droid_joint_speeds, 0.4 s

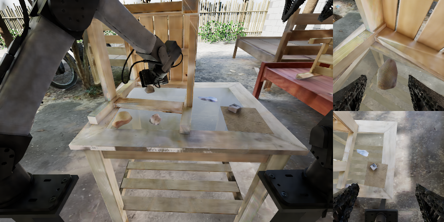R joints -14 77 99 -85 -6 -12, 273 -355 309, 45 1 -89, -1 -100 -1, 94. L joints -39 132 95 -21 -47 -48, 489 74 58, 74 34 -58, 40 -92 -2, 70. Camera -172 2 304, 85 0 -52, -1 -100 -1

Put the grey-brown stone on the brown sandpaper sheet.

[0.00, 0.00, 0.00, 0.00, 0.00, 0.00, 0.00, 0.12, 0.14, -0.06, 0.37, 0.10, 0.19, 0.24]
